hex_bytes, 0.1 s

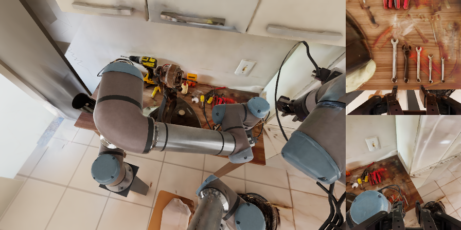R 384 414 247, 31 88 35, 79 -3 -62, 27. L 317 760 312, -1 100 1, 97 1 -23, 45. Camera 911, 1 86 51, 100 -1 0

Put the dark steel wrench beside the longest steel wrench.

done
